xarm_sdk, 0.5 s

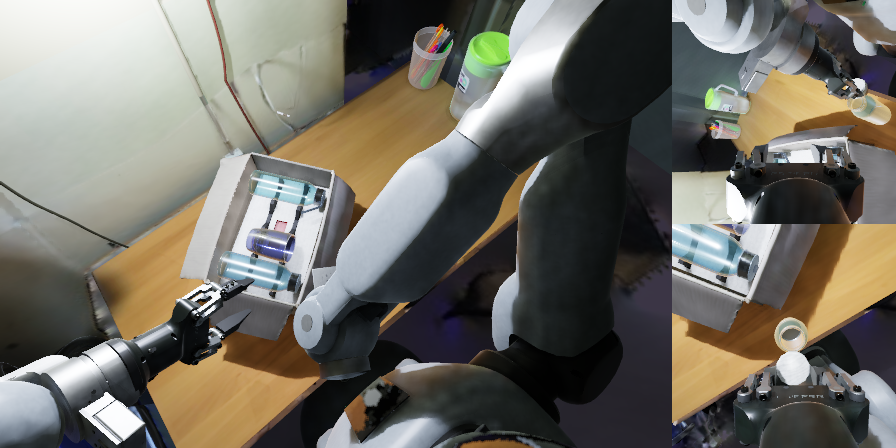R 188 -17 244, 0 1 -100, -52 -86 -1, 44. L 311 50 434, 8 -77 -64, -39 56 -73, 57. Camera 147 11 963, 30 -25 -92, -63 -77 0
right.set_servo_cartesian([188.3, -16.5, 244.1, -179.5, 0.4, -31.2])
right.set_gripper_position(364)
left.set_servo_cartesian([311.3, 50.4, 433.8, -131.1, -14.7, -161.4])
left.set_gripper_position(476)

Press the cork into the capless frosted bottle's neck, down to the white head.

right.set_servo_cartesian([190.6, -19.1, 241.3, -182.1, 1.8, -29.8])
right.set_gripper_position(0)
left.set_servo_cartesian([311.4, 50.2, 433.9, -131.2, -14.8, -161.4])
